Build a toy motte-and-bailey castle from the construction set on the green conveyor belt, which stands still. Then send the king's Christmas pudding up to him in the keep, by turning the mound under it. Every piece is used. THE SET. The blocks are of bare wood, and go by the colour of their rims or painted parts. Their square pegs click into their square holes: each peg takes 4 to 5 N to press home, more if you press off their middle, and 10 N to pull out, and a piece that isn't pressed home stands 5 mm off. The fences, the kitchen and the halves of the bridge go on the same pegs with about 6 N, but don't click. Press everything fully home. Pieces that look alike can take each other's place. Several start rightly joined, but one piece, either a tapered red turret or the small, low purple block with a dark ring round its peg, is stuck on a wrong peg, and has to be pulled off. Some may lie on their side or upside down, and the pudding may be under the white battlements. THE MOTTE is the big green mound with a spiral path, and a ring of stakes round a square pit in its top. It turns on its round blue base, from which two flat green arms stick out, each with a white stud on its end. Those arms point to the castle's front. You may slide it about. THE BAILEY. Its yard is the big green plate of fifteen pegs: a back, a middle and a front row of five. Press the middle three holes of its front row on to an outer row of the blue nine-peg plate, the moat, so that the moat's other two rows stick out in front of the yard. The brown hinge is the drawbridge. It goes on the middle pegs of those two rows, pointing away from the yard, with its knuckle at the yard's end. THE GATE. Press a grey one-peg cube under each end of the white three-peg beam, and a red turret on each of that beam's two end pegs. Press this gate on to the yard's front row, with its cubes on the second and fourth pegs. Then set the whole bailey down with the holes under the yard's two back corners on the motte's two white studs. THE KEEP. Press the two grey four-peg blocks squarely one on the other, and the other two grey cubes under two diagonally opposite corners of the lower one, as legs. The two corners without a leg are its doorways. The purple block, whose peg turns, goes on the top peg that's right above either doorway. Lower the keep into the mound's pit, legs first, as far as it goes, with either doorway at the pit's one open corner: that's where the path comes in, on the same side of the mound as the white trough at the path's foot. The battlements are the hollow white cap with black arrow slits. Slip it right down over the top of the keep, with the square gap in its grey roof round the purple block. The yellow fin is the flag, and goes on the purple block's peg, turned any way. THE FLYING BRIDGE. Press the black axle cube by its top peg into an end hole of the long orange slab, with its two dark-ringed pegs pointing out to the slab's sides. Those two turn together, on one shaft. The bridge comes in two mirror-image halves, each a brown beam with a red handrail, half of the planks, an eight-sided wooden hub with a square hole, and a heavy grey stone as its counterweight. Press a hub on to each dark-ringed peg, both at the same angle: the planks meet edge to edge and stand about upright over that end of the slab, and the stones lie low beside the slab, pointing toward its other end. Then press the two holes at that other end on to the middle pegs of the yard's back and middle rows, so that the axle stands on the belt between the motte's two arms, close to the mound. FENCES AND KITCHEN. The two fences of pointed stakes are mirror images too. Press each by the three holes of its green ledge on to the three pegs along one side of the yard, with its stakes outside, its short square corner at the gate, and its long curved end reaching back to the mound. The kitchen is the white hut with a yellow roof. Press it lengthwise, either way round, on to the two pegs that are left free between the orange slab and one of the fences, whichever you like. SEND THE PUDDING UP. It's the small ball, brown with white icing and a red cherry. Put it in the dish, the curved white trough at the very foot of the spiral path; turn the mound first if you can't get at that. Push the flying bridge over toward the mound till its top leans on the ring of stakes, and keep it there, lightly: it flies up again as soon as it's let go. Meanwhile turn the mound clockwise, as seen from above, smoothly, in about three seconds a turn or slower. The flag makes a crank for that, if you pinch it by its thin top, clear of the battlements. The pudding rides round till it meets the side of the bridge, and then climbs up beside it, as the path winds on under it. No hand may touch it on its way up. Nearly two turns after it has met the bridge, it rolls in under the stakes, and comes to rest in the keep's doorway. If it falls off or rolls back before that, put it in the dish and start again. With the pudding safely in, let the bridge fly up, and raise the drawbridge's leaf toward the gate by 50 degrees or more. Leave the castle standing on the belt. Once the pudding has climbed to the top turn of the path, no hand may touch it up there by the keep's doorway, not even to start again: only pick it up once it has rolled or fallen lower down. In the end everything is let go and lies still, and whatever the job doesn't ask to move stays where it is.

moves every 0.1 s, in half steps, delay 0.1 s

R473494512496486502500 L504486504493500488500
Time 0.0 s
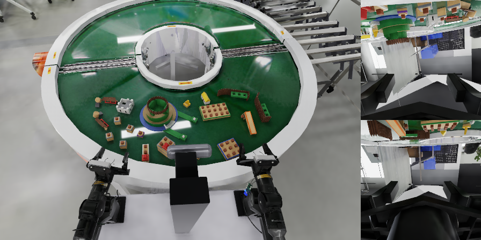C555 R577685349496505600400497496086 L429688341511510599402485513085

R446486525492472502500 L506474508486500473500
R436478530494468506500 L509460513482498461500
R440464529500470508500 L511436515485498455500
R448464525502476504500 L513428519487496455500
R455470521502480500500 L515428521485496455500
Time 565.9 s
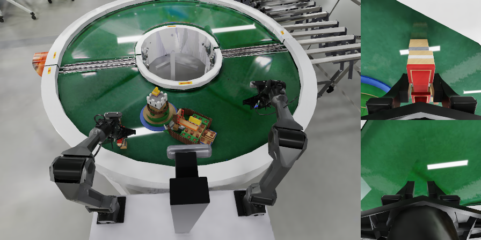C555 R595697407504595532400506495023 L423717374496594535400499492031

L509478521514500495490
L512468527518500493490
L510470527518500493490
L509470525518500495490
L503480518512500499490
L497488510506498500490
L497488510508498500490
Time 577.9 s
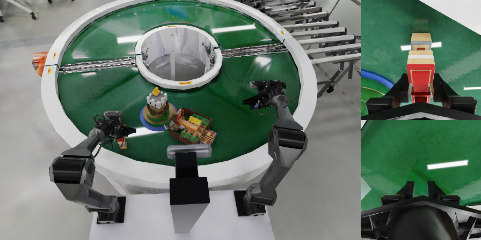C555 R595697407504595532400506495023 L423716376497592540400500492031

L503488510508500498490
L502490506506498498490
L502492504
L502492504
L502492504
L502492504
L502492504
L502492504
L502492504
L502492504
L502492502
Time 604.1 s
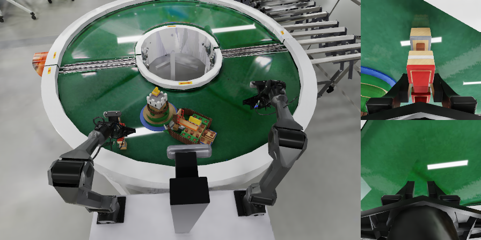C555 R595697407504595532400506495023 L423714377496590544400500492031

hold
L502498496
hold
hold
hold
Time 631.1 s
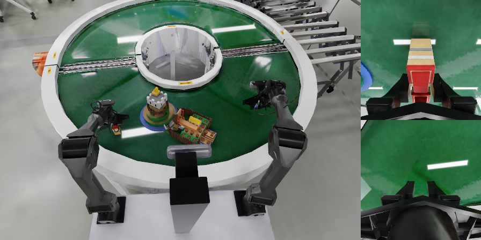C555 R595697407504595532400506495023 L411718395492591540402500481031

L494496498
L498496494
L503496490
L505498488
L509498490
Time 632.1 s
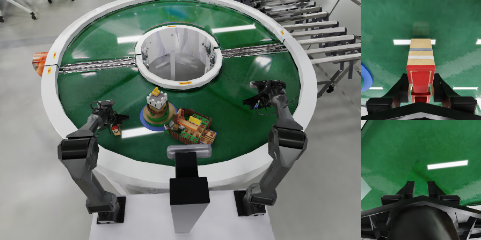C555 R595697407504595532400506495023 L411718394492591541402500481031

L504546468472500496490
L507558450466498496490
L507552452470498496490
L507546456474498497490
L506546458474500497490
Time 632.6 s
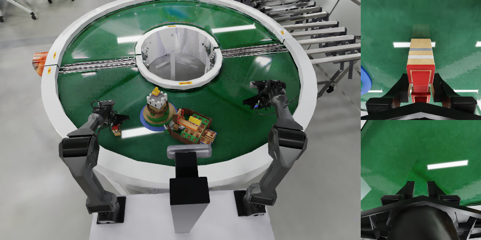C555 R595697407504595532400506495023 L411719394492592538402500481031

L506546458474500497490
L504530472484500497490
L503514488492500498490
L502500502500500500490
L501486514506500500490
L501488512
L501490510
L501490510
L501490510
L501490510
L501490510
L501490510
L502490508
L502492506
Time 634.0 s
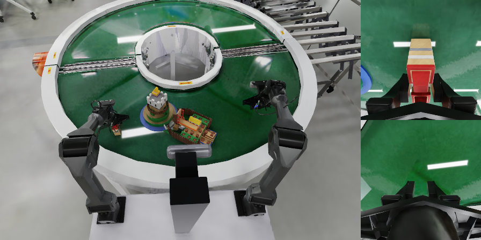C555 R595697407504595532400506495023 L411719395492592539402500481031

L502494506
L502494506
L502494506
L502494504
L502496504
L502496504
L502496504
L502496504
L502496504
L502496502
L502496502
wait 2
L501520488492500498490
L501540474482500497490
L502550460476500495490
L503556448470498494490
L506568436464498494490
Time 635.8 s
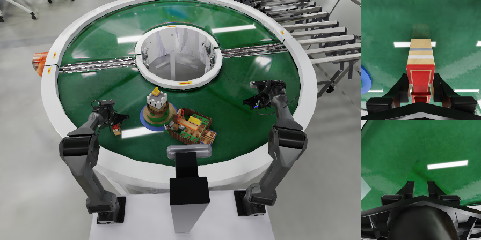C555 R595697407504595532400506495023 L411719395493592538402500482031

L506578422456496493490
L509588410452496493490
L510598396446496493490
L510596398446496493490
L510594400448496493490
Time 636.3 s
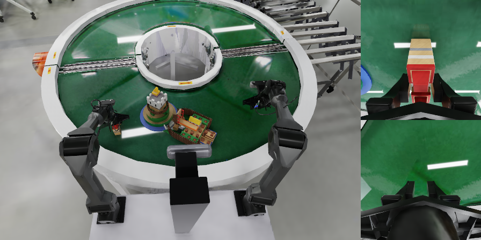C555 R595697407504595532400506495023 L411719395493593537402500482031

L510594400448496493490
L510594400448496493490
L509582414456498493490
L506570430464498494490
L505558444472498496490
L502548458478498497490
L502536470486498497490
L501524480492500498490
L498510492498500500490
L498498506504500500490
L498500504
hold
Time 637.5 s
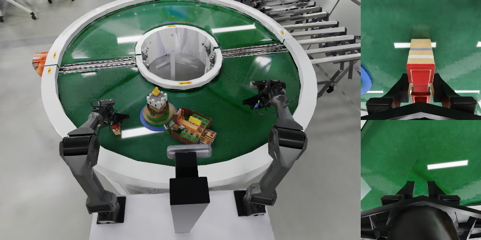C555 R595697407504595532400506495023 L411719396493592538402500482031

L498502496
L498504496
L498504496
L498504494
L498504494
L498504496
L498504496
L498504494
L498504494
L498504496
L498504496
L501524480486498497490
L504544466474498495490
L505558448466498494490
L508572428458498494490
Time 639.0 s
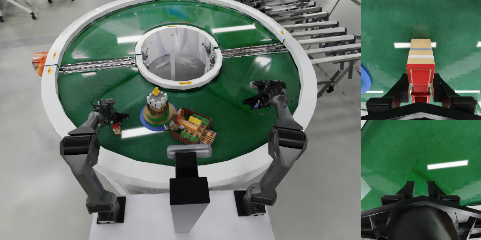C555 R595697407504595532400506495023 L411720396493593537402500482031

L509586410450496493490
L512598395444496491490
L513610377434496490490
L516622357426496490490
L516620359428494490490
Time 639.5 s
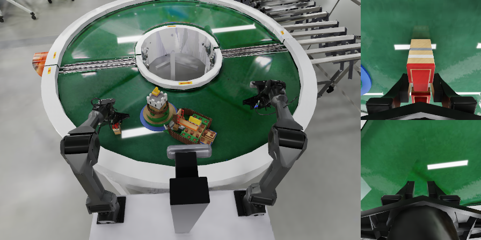C555 R595697407504595532400506495023 L411720396494593535402500482031

L516618361430494490490
L516616361430494490490
L516618361430494490490
L513604383440496491490
L510588402452496493490
L509576420460496494490
L506562438470498494490
L505546456480498497490
L501530474488498497490
L501514486496498498490
L498496504506500500490
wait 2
L498504494
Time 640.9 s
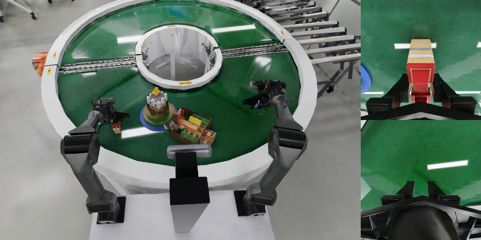C555 R595697407504595532400506495023 L411719398494593537402500482031

L499504490
L499504490
L499504490
L498504492
L498504492
L499504490
L499504490
L499504490
L498504492
L498504492
L500504492
L498504492
L498460492500498498490
L500414494502500500490
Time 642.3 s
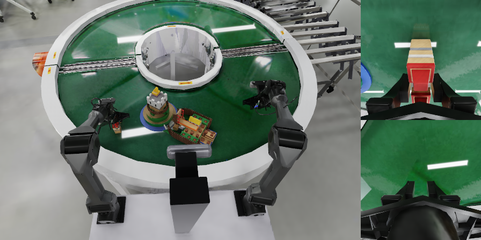C555 R595697407504595532400506495023 L411719397494593537402500482031

L506378498512500501490
L514358509522502501490
L533362512526506499490
L547368513526510499490
L565378514524514499490
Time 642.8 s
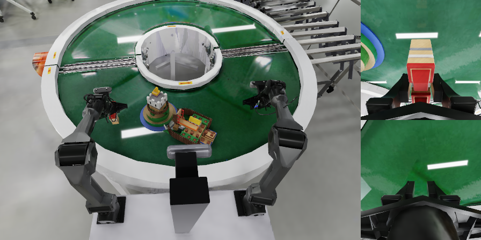C555 R595697407504595532400506495023 L414696399494588547401501484031

L579382517524516497490
L593394517522518495490
L601400516520518495490
L597418512514518495490
L590432509512516497490
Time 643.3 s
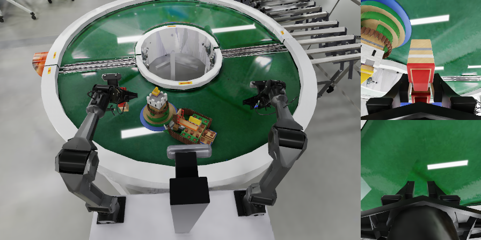C555 R595697407504595532400506495023 L431676403502581559400504497031

L582444509510516497490
L582456509508514496490
L584464507508516496490
L584468507506516496490
L586470505506516496490
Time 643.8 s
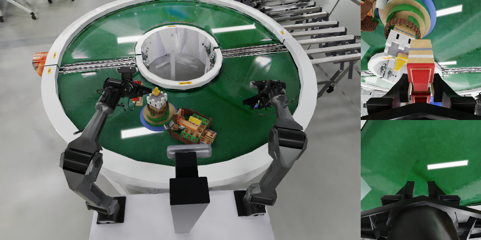C555 R595697407504595532400506495023 L449667403511577562401507509031

L588472503506514496490
L588474499506514496490
L588478497504514498490
L588480495504516498490
L589484493504516498490
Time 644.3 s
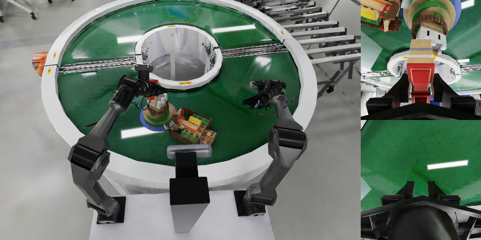C555 R595697407504595532400506495023 L468664403520577561403509521031

L587488489504514498490
L587490487502514498490
L585490487502514496490
L583496483502514498490
L583498481502514498490
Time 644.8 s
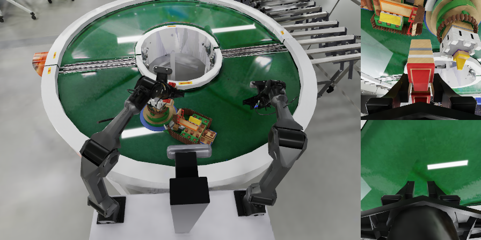C555 R595697407504595532400506495023 L488665399527578556406509533031

L585500479502514498490
L581504477502512498490
L578508474500512500490
L576510474500512500490
L572516474500512500490
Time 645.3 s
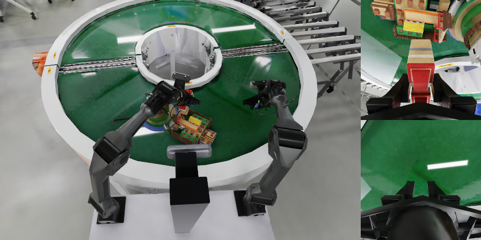C555 R595697407504595532400506495023 L504670394532580551409510541031

L570522474500510500490
L568524474500510502490
L559532477500508502490
L551538481500508504490
L543538484500506504490
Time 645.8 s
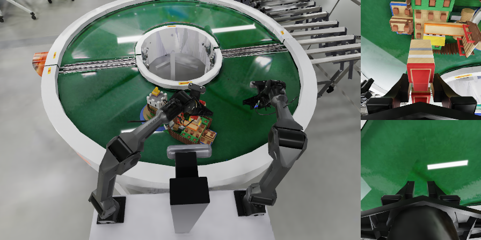C555 R595697407504595532400506495023 L518681387532584544412509547031

L531522492
L518518499502502500490
L510514503
L504516504504500498490
L504514502504500498490
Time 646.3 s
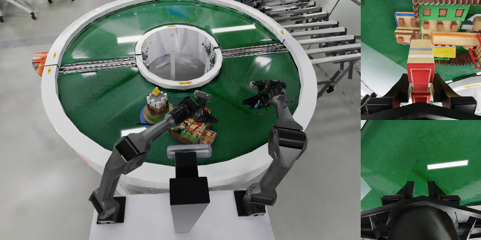C555 R595697407504595532400506495023 L522691385530586540413507549031

L504508502
L504502502504500498490
L504498504
L504496504504502500490
L504496502
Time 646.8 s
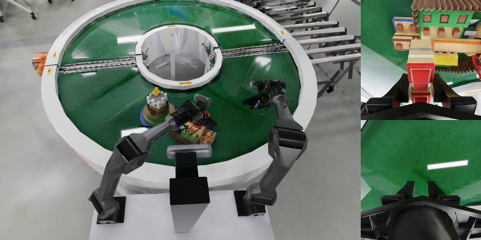C555 R595697407504595532400506495023 L523696385529587539413507549031

L504496502
L504490502
L502484502506500498490
L502482502506500498490
L502480502506500498490
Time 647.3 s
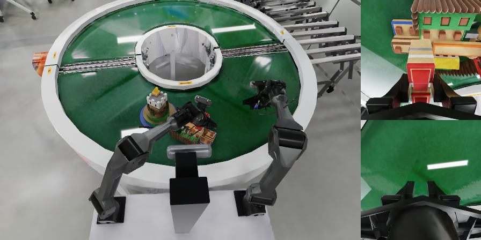C555 R595697407504595532400506495023 L523699385529588539413506550031

L500480502506500496490
L500480504504500496490
L500478504506500496490
L500476504506500496490
L500476504506500496490
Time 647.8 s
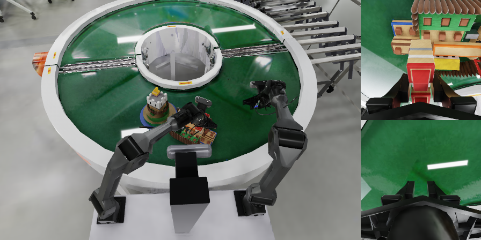C555 R595697407504595531400506495023 L523700385528588539413506550031

L500476504506500496490
L500476504
L500476504
L500476504
L500484504504500500490
L500492506502500502490
L500496506500500504490
L500496506500500506490
L500494506500500506490
L498492506500500504490
L498488504
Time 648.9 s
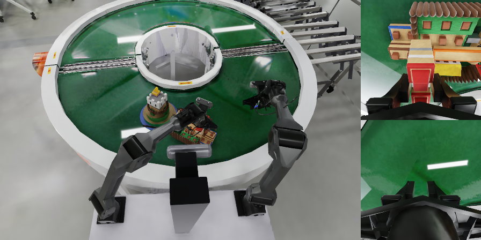C555 R595697407504595531400506495023 L524704386525590536413504549031

L498488506500500504490
L498488506
L496486504500500504490
L496482504
L496476504
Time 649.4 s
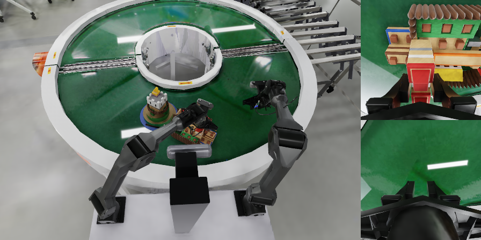C555 R595697407504595531400506495023 L524707386521592533413503548031

L496472502
L496472502
L496472502
L496472502
L496472502
L496474502
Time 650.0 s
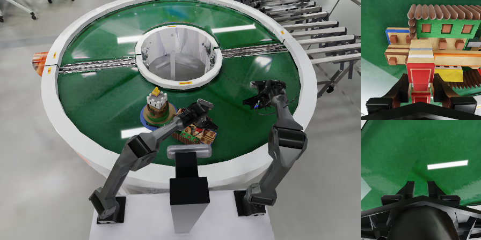C555 R595697407504595531400506495023 L524707386521592533413502548031

L496476502
L498482502
L498486502
L498488502
L498488504
L498488504
L498490502
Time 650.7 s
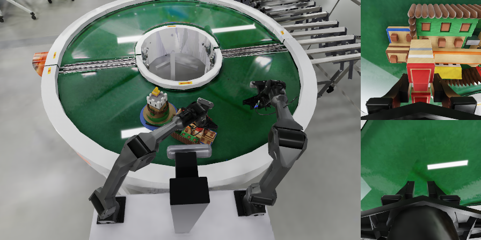C555 R595697407504595531400506495023 L524705386521592534413502549031

L498490502
L498492502
L498492502
L498492502
L498494500
L498492502
L498494502
L498494502
L498494502
L498494502
L498494502
L498494500
L500494500
L498496500
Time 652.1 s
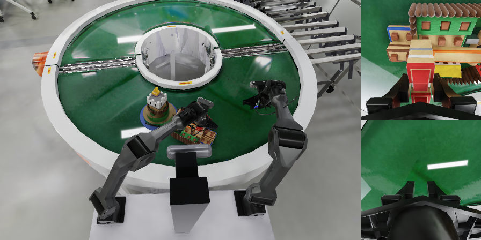C555 R595697407504595531400506495023 L524704386522592534413503549031

L498498502
hold
L498504502500500502490
L498510504498500504490
L498512504
L500518504498500506490
L500524504496500508490
L498524504496500508490
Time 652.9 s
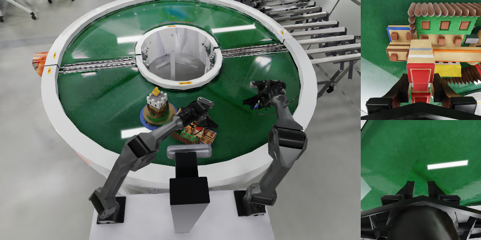C555 R595697407504595531400506495023 L524705386520592533413502549031

L496522504496500506490
L496516504
L496512504
L496508502
L496508502
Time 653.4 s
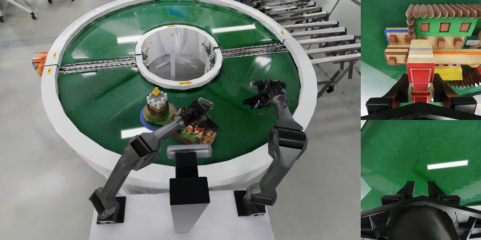C555 R595697407504595531400506495023 L524707387519593532413501549031

L498508502
L498508502
L496508502
L496510502
L496510502
L496510502
L496510502
L496510502
L496510502
L496514504496500504490
L496518504496500504490
L496512502
L498504500
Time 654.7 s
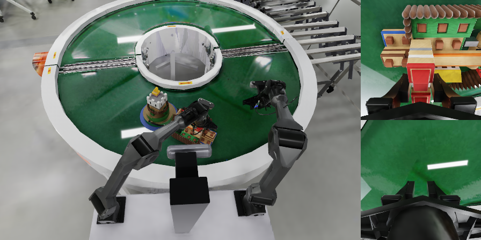C555 R595697407504595531400506495023 L523709387517594531413500549031

L502496496
L504490494502500498490
L504490494
L504492496
L502492498
L502492498
L502492498
L502492498
L502492496
L502492498
L502494498
L502496498
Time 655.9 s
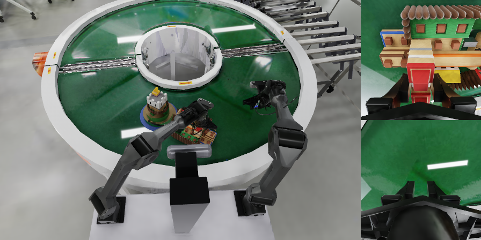C555 R595697407504595531400506495023 L523708387517594531413499549031

L504496498
L504496498
L504496498
L504496498
L504496498
L504496498
L504496498
L502496500
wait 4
L500500500
L500502500
L500506500
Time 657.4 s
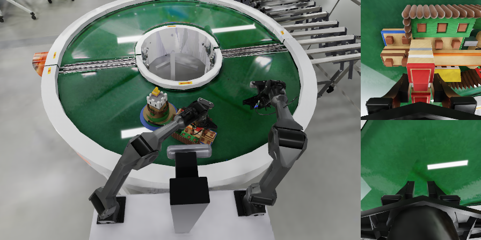C555 R595697407504595531400506495023 L523708387518593531413500549031

L500508500
L498510500
L498510498
L498512498
L498510498
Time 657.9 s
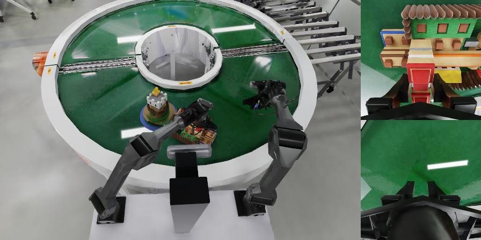C555 R595697407504595531400506495023 L523709387518593532413500549031

L498506496
L498504494
L496506494
L494506494
L494506500
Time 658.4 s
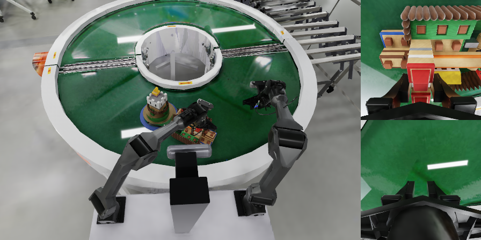C555 R595697407504595531400506495023 L522709387518593532413500549031

L496506504
L500508508
L501506510
L504508504
L506512498
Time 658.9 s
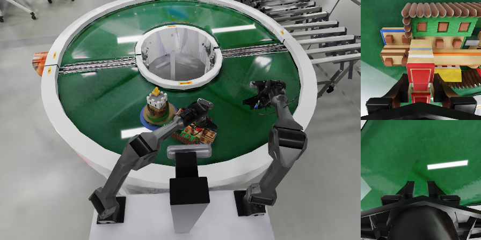C555 R595697407504595531400506495023 L523708388519593533413500549031

L504514494
L500514492
L497514490
L493514490
L489534487492500508490
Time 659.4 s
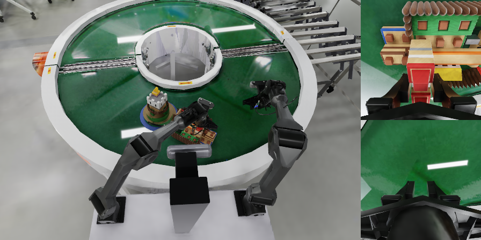C555 R595697407504595531400506495023 L523708388518593533413500549031

L487552485487498511490
L485558483483498513490
L481572477479498517490
L481570477481498515490
L481566477481498515490
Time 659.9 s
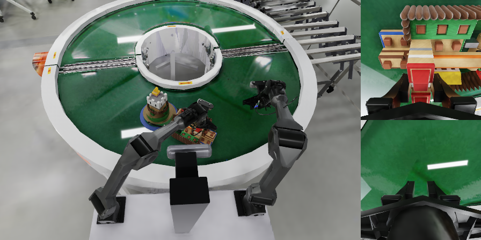C555 R595697407504595531400506495023 L523710387517593532413499549031

L481556475483498515490
L481556477483498515490
L487540483487498509490
L493524490492500506490
L496508496498500502490
L500494500502500498490
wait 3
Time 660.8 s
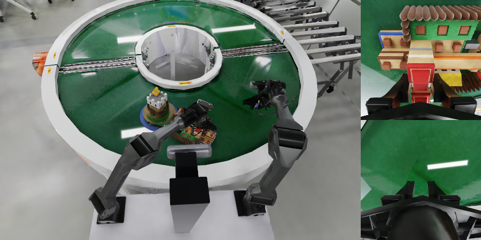C555 R595697407504595531400506495023 L522710387517593532413499549031

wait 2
L496526494494500506490
L491548487489498511490
L485562479485498513490
L480576473481498517490
L474590464477498523490
L466604458472498526490
L463618454468496528490
L459630448464496530490
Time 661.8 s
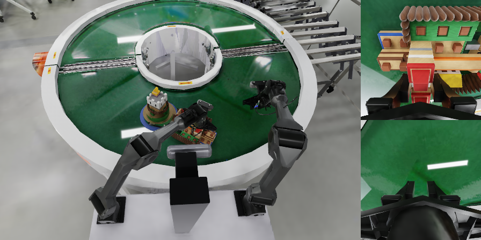C555 R595697407504595531400506495023 L522711387517593532413499549031

L457642443462496532490
L455650439460496534490
L452662433458496536490
L448674429454494537490
L448672429454494537490
L448670429456496538490
L448670429456496538490
L448670429456494538490
L452656435458496536490
L455640441462496534490
L459626446466496530490
L461614450468496528490
L464600456472496526490
L470586462477498523490
L476570469481498519490
L481556477485498515490
L487540483489498511490
L493524490494500508490
L496508496498500504490
L502492500504500500490
L502494500
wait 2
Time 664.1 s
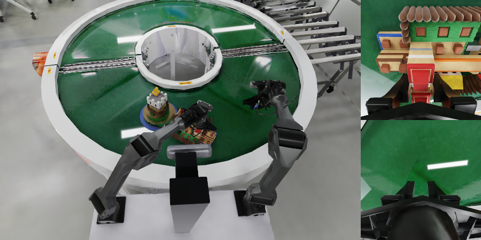C555 R595697407504595531400506495023 L522712387517593532413499549031

hold
hold
L500498500500500500523
L500500500500500500523
L500498500500500500519
L498498500
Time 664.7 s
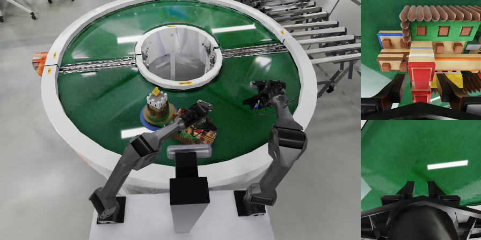C555 R595697407504595531400506495023 L523711387517593533413499549051

L496486498
L494474498500500498500
L492460494
L490452491500500498500
L489452489
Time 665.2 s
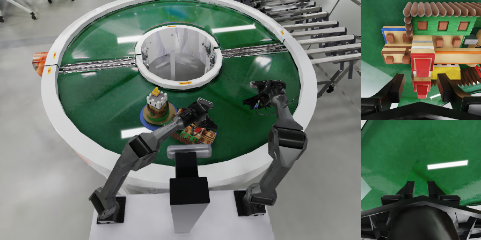C555 R595697407504595531400506495023 L523706387519592534413500549053

L491452487500502500500
L492472492
L496490494
L496504498
L496508498
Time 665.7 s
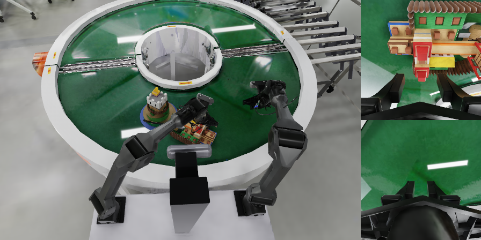C555 R595697407504595531400506495023 L522697386520591536412501548053

L496510498
L496508498
L496508500
L496510500
L496510500
L496510500
L496510500
L496510498
L498508500
L498508500
L498508500
L498510500
